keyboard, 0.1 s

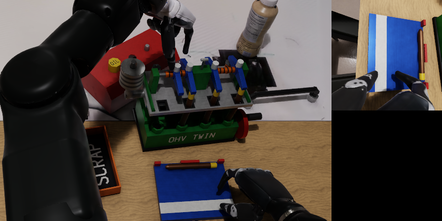R 224 712 358, -45 88 17, -14 -26 96, 26, tips -1 92 171, -1 139 178, -14 100 120, -32 100 119, -50 103 119. L 116 564 568, 23 92 -30, 44 18 88, 55, tips -2 88 168, -6 155 175, 7 102 116, 26 106 115, 44 111 111. Camera 759, 13 78 61, 99 -16 0

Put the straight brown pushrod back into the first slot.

R> d3 f2 w16 q1 z6 L> z5
